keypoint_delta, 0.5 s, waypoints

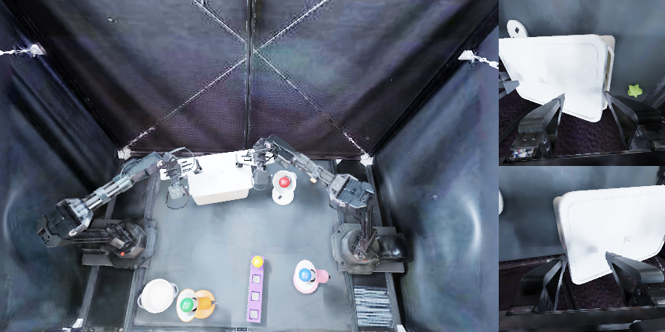R 8 1029 499, -40 92 2, -90 -39 -17, 62. L -193 1016 458, 39 91 16, -90 41 -13, 62. Camera 1230, 2 90 44, 100 -3 0

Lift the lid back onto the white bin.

R485499499491499496495494491 L501506507507498498498499499
